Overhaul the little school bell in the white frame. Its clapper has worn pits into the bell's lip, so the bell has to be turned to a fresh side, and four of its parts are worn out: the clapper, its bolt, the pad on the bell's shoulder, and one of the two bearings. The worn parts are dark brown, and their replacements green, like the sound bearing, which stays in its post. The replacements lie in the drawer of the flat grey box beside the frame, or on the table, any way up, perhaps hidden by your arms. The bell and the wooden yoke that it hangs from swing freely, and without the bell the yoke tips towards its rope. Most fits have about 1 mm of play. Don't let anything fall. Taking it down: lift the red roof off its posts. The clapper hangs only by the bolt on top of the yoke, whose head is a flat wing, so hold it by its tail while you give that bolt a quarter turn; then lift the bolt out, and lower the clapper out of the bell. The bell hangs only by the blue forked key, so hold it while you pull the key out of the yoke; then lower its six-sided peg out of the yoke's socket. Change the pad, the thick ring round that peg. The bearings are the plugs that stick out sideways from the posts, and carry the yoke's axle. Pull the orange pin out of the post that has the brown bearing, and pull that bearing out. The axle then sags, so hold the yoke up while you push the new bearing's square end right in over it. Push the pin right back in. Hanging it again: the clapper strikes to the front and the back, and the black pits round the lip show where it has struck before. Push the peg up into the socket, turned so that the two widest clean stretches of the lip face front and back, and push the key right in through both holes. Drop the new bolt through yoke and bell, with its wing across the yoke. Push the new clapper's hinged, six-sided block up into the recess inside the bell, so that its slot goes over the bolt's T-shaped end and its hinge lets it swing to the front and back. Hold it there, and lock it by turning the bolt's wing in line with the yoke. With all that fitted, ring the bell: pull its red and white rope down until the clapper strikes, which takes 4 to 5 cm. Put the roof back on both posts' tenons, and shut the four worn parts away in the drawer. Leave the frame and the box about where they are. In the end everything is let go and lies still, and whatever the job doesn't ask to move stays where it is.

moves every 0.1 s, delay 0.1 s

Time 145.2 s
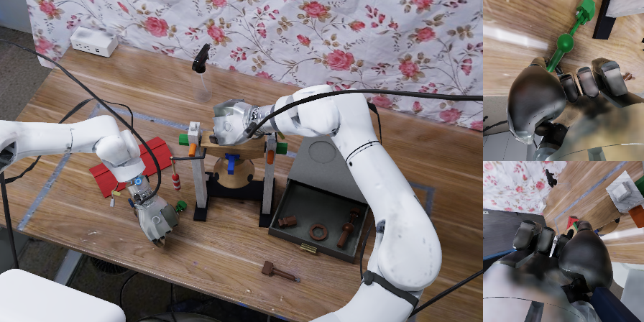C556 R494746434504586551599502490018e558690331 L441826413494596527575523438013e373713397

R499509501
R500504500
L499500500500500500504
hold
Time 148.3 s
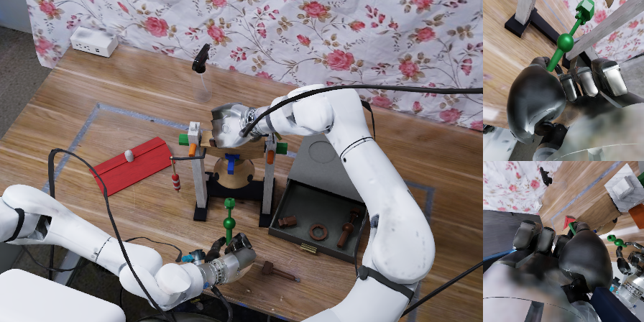C556 R493749434506587549599499489006e556690333 L491814402487541590599511509013e385748383

L502498500
L502498500
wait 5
R500500500499502500497 L501500509503501500500
R500500501497505501497 L502500517505501500500
R500501501497506501497 L501503529507502500500
R500501501497506500497 L501503536509503500500
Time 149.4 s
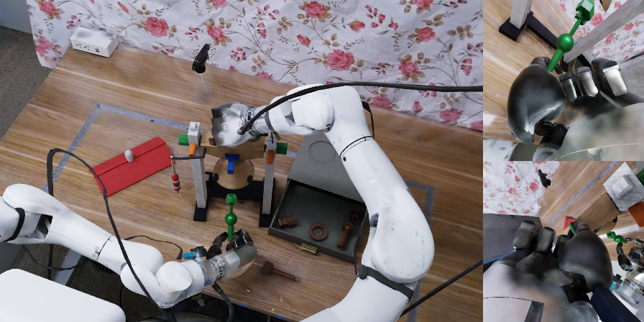C556 R493749434507588547599500485006e556690333 L492813406489537592599510508013e385747383

R500501500498503500497 L499503541511502500500
L499503541511502500500
L500499535513501500500
L499494531516500499500
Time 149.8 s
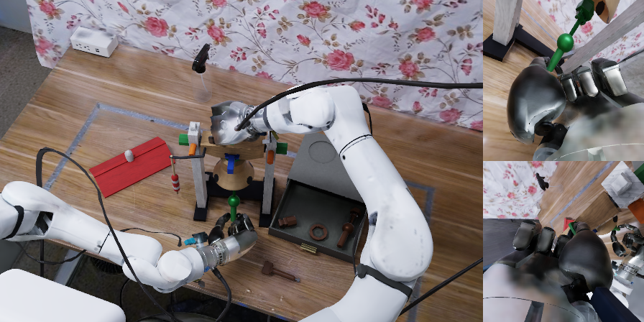C556 R493749434509589545598500482006e556690334 L493813421493522597600507505013e385746384

L501492523516500499500
L500493518516500499500
L500492513514500499500
L500493510511499500500
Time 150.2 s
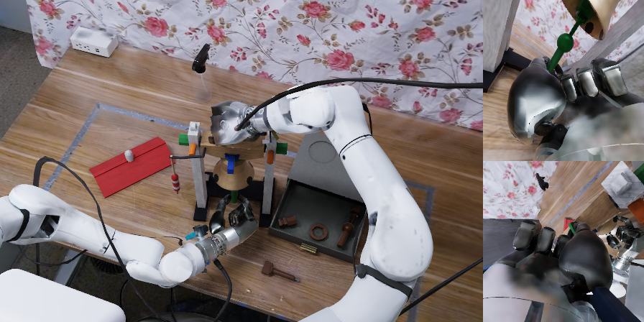C556 R493749434509589545598500482006e556690334 L494808430493499600600503507013e387748383

L500492508510500500500
L501490507510500499500
L499493506508500500500
L500495505507500500500
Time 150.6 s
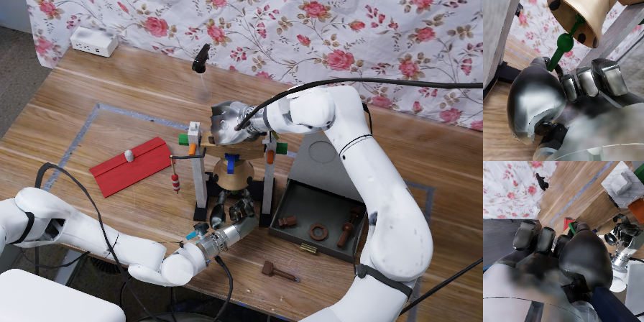C556 R493749434509589545598500482006e556690334 L494803434493484598600501507013e390749382

L500498503504500500500
hold
L499503499
L499502499
